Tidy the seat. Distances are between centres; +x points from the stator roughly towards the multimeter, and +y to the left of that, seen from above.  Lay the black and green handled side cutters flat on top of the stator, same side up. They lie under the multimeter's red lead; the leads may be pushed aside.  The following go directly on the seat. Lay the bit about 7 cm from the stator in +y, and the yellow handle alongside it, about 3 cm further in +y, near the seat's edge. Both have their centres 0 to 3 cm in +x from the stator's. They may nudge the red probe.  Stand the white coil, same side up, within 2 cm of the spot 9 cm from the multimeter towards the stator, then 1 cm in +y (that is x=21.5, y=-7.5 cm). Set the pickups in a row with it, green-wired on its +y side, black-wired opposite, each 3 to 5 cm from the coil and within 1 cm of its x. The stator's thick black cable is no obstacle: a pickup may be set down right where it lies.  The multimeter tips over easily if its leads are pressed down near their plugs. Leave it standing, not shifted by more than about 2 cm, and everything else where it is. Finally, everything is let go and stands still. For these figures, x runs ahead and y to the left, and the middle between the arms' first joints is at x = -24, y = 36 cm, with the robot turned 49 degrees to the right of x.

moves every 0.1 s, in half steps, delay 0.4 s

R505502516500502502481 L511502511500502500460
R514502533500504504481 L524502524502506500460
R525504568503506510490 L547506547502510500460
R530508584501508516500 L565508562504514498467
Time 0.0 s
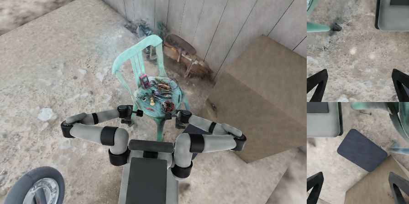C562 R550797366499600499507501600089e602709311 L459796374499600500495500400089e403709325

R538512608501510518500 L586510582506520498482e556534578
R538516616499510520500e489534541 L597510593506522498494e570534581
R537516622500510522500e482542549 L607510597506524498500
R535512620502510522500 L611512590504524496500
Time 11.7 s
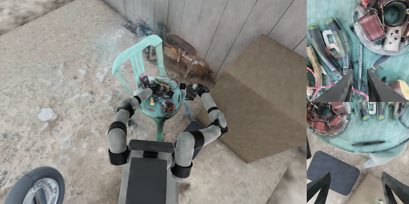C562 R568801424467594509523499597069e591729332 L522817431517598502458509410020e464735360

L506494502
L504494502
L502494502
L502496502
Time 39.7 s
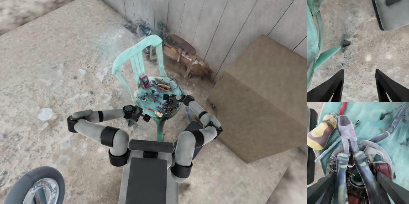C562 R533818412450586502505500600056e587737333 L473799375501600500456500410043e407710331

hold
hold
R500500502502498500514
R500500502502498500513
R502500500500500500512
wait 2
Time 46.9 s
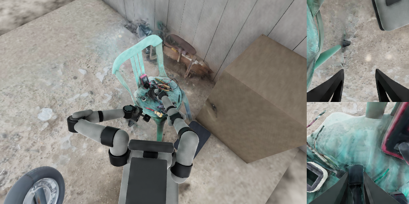C562 R491828444443576532549499587019e540749352 L473799375501600500456500410043e407710331

R521460478502516498500
R533482458500524496500
R549502450500530496500
R546520437496528496500
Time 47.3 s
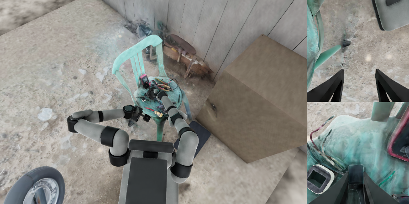C562 R489826443443576532549501587019e543749351 L473799375501600500456500410043e407710331

R533522435496526498500
R527524456498520498500
R518530471498514498500
R513530485498508498500
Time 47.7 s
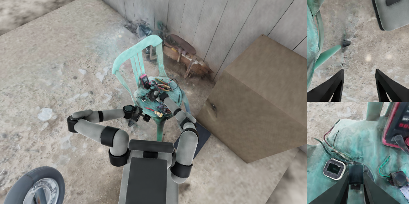C562 R493820435449575542562499578019e557754345 L473799375501600500456500410043e407710331

R507522491
R506514500
R504512504
R504508502
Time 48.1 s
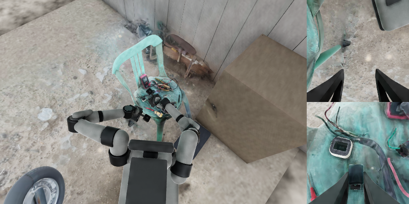C562 R497825427454576546571500570019e563761338 L473799375501600500456500410043e407710331

R504504504
R504498504
R502498504
R502498504
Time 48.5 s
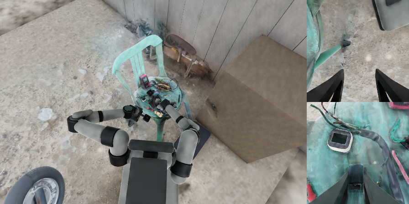C562 R498828426455576546572501570019e563762337 L473799375501600500456500410043e407710331

R502498504
R502498504
R502500504
R502500504
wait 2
R502498502502500500514
R502500502500500500513
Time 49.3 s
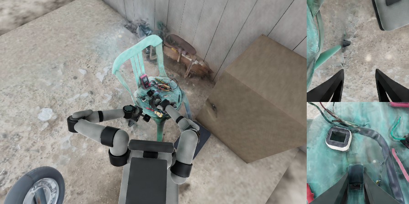C562 R498828426455577546572500570019e563762337 L473799375501600500456500410043e407710331

R500500500500500500509
hold
hold
hold
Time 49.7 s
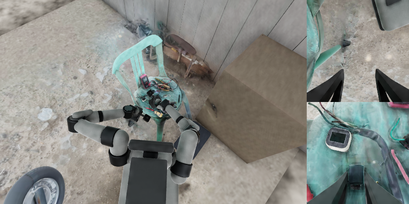C562 R498828426455576547572500570026e563762337 L473799375501600500456500410043e407710331

R498492502
R494484504
R492474505
R496468506
R501452520502506502500
R510444531502514502500
R518460551504526502500
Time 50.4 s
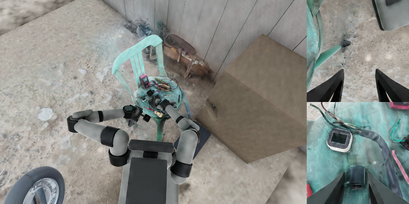C562 R497827426455577546572500570030e563762337 L473799375501600500456500410043e407710331

R517478563506534504500
R513494569504540506500
R515506567504540506500
R510502559504534504500
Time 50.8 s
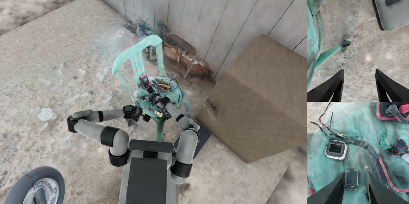C562 R499820431458575551576499565030e562761338 L473799375501600500456500410043e407710331

R506496552504530504500
R503496538504520504500e451502510
R500494528504512502500e464504505
R495498510500506504500
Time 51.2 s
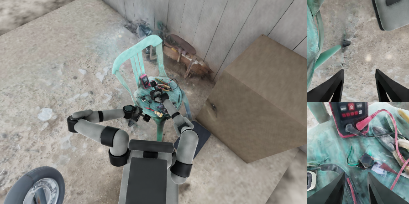C562 R504818445472572563591499542030e552762342 L473799375501600500456500410043e407710331

R490502501
hold
hold
hold
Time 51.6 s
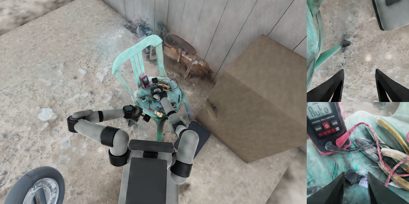C562 R505818452480570568596499529030e544762344 L473799375501600500456500410043e407710331

hold
R498516504500500500514
R496530506500500500514
R496526506500498500509
R494512506
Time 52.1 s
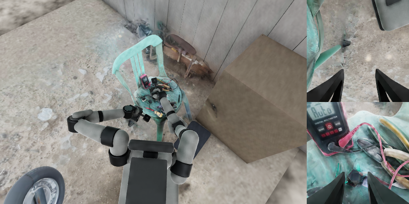C562 R505818452480570568596500529030e543762344 L473799375501600500456500410043e407710331

R497506508
R496508506
R500510504e484502499
R498504506e486504499
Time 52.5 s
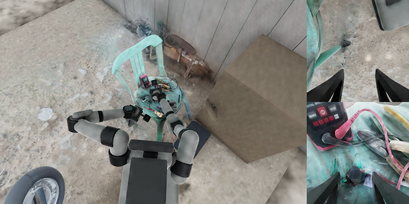C562 R505825452479571568596501529044e541761345 L473799375501600500456500410043e407710331

R494504502
R492510497
R500512496
R504510498
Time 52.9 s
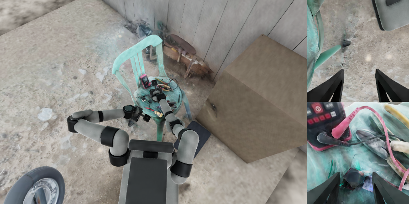C562 R506826453480570569596499528044e539761345 L473799375501600500456500410043e407710331

R500506498
R500500500
hold
hold
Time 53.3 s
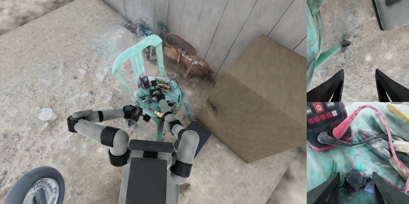C562 R504828453479570568596500529044e538761345 L473799375501600500456500410043e407710331

R500502500500500498495
R500502500500500498495
R500500500500500500492
R502500500500500500492
R502500500500500500492
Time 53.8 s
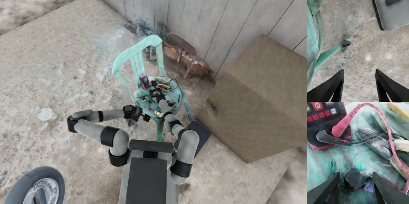C562 R505828453479570568596500529043e538761345 L473799375501600500456500410043e407710331

R500500498498500500492
R500500498498500500492
R500500500500500500492
R500500500500500500495
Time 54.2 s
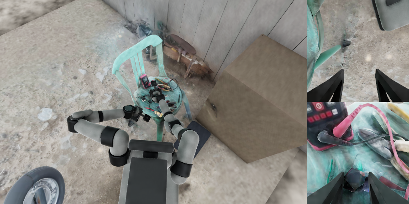C562 R504828453479570569596500529032e537761345 L473799375501600500456500410043e407710331

R500502498500500500495
R500486498498500500506
R500470498
R492464495500488498500
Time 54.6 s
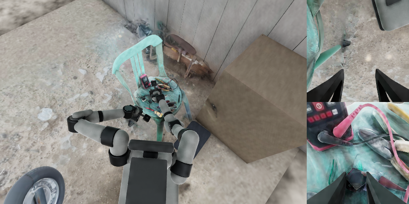C562 R504828453479570569596500529027e538761345 L473799375501600500456500410043e407710331

R485472491500478498500
R481490483498470498500
R483494485500470498500
R479490487500468498500
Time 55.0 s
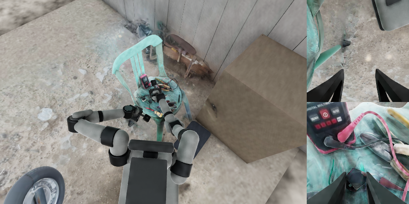C562 R503824453478570568595501530027e539762344 L473799375501600500456500410043e407710331

R477490488500466498500
R477488492502466500500
R481490493504468498500
R483498491504470498500
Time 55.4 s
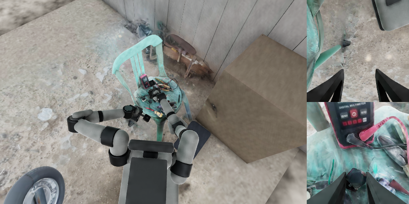C562 R498823449465571562588501548027e544762344 L473799375501600500456500410043e407710331

R481502487502470498500
R485508489502474498500
R488514495502478496500
R496516498500488498500
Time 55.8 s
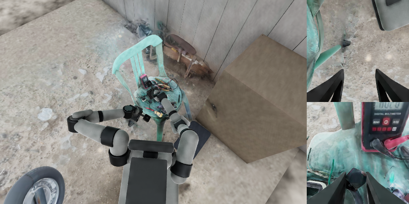C562 R492822446450569551572501569027e547759345 L473799375501600500456500410043e407710331

R496514500
R494504504
R498508500
hold
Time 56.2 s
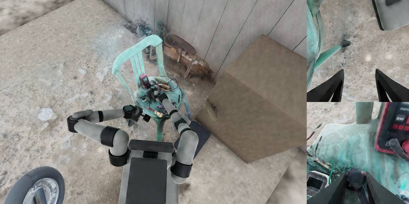C562 R491828443445571543562501578027e547757346 L473799375501600500456500410043e407710331

hold
hold
hold
R500500500502500500514
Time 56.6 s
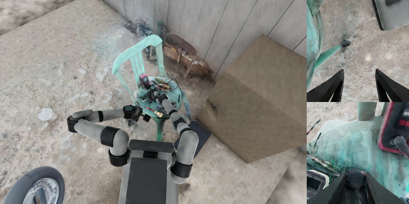C562 R491828444444570544562500579027e546757347 L473799375501600500456500410043e407710331

R500498500502500500513
R500500500500500498509
hold
R496500498
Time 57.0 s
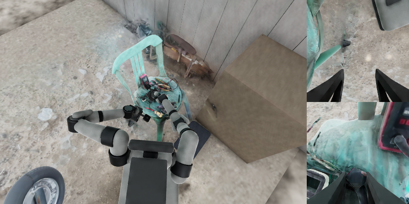C562 R491828444444570544561500579028e546757347 L473799375501600500456500410043e407710331

R496500498
R494490502
R490480505
R490468505
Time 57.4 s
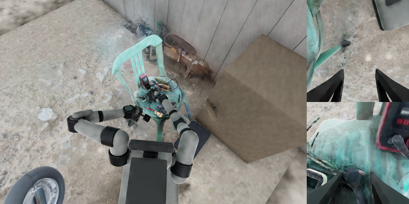C562 R491828444444570545562499579038e546757347 L473799375501600500456500410043e407710331

R490458507
R503450490500502500500
R518450469500506498500
R542478445498512496500
R551512424496516496500
R546528418494516494500
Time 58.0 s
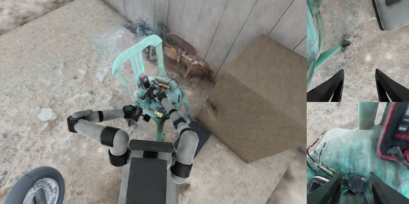C562 R488822444443570544561500579038e548757346 L473799375501600500456500410043e407710331

R539528425494514496500
R526512448496508498500
R517508463496506498500
R513508481
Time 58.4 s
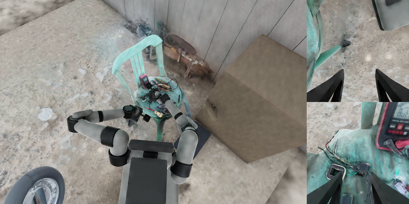C562 R494815435447569549567499574038e560762339 L473799375501600500456500410043e407710331

R503506490
R502504494
R502504494
R502504494
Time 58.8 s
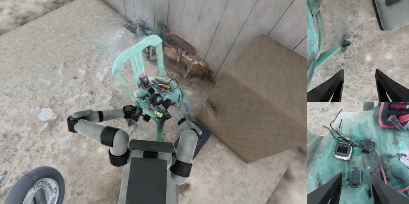C562 R498817427451570551572500570038e566766332 L473799375501600500456500410043e407710331

R502504494
R502504494
R502504494
R500502496
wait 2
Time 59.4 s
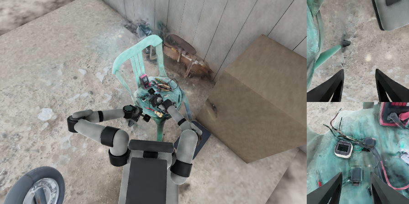C562 R498817426451571551572500569038e567766332 L473799375501600500456500410043e407710331

hold
R494516502
R490530507
R492530507
R490520505
R492516505
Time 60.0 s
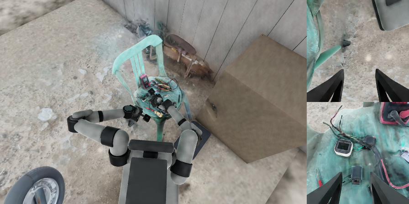C562 R499818425451571550572500569038e566766332 L473799375501600500456500410043e407710331

R496518502
R496516500
R494512502
R496510502
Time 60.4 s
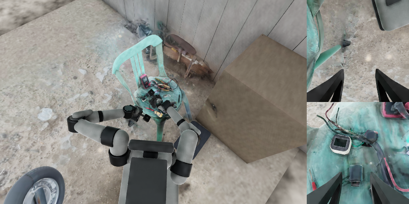C562 R498823426452572551573500569038e565767332 L473799375501600500456500410043e407710331

R496510500
R498512498
R498510500
R496506500
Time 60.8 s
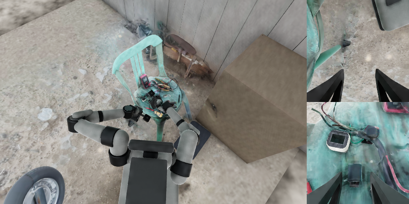C562 R499827426452572550573500569038e564768332 L473799375501600500456500410043e407710331

R496500502
R496500502
hold
hold
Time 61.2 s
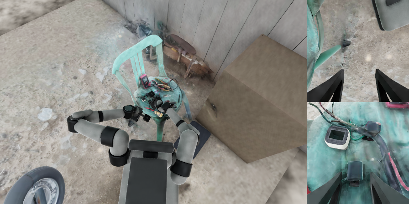C562 R499828426452572550573500569038e563768331 L473799375501600500456500410043e407710331

R496498500
R496498502
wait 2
R498500500502498500495
R498500500502498500495
R498500500500498500492
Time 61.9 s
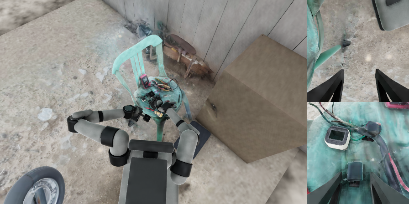C562 R499828426452572550573500569038e563768332 L473799375501600500456500410043e407710331

R500500500500500500492
R500500502500500500492
R502498502500500500492
R500498502502500500492
R502498502500500500492
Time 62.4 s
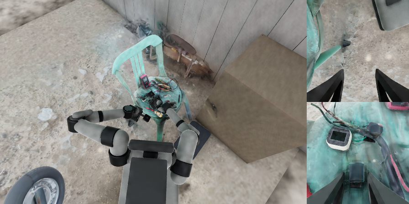C562 R498828426451572550572500570029e563768332 L473799375501600500456500410043e407710331

R502500502500500500492
R500498502500500500495
R500498502502500500495
R502482502502500500506
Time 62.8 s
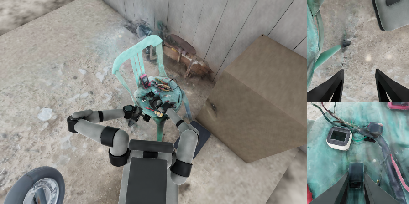C562 R498829426451572550572500570019e563768332 L473799375501600500456500410043e407710331

R502466502
R505456518500504500500
R517458537500510498500
R523466567500516498500
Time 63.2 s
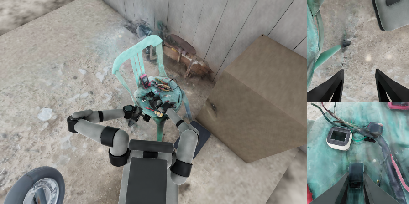C562 R498828426451571550572500570019e563768332 L473799375501600500456500410043e407710331

R522476585502518500500
R519486595502522500500
R519488601502522500500
R513484593504520502500
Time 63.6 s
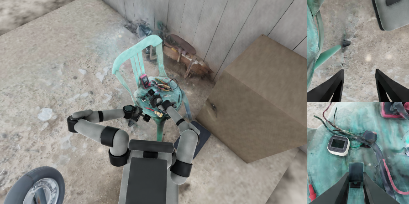C562 R500822431454572552575500566019e561766335 L473799375501600500456500410043e407710331

R504478584504516502500
R498500558504510502500
R497516538502504502500
R493520515
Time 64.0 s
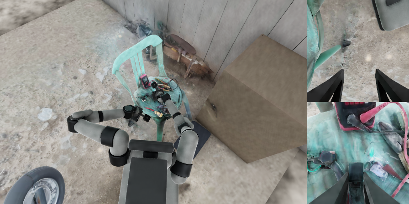C562 R505824446463573557584500555019e552761343 L473799375501600500456500410043e407710331

R486514501
R486502505
R494506502
R498514494
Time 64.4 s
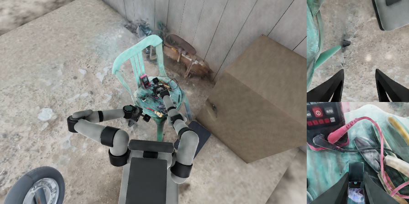C562 R508827456467572561588499548019e540752351 L473799375501600500456500410043e407710331

R500508496
hold
hold
hold
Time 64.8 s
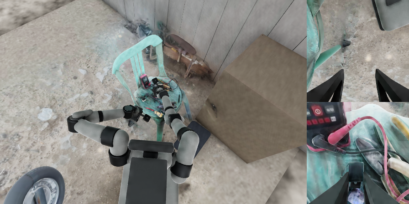C562 R507828457466572561587499549019e536751352 L473799375501600500456500410043e407710331

R500500502500502502514
R500500500500502500513
R500500500500500500509
hold
R502498502
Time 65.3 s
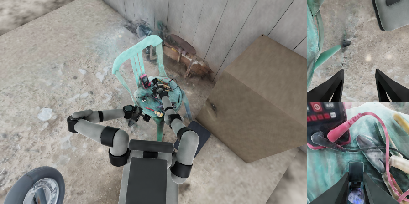C562 R507828457466572561587499549020e536751352 L473799375501600500456500410043e407710331

R502498502
R502490506
R501482510
R501474512
